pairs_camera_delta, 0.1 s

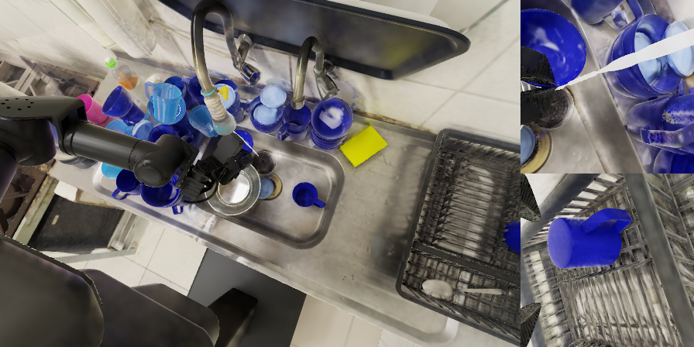R 617 121 509, 41 -35 84, -80 -58 15, 89. L -42 -60 789, 44 -31 84, 72 68 -12, 3. Camera 866, -16 -25 -95

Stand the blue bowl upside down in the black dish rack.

R: position x=-20 y=-22 z=-14 rotation rx=+4.7 ry=-5.9 rz=-1.9 grip=+5 | L: position x=+8 y=+16 z=-30 rotation rx=+0.5 ry=+9.4 rz=+0.6 grip=-3
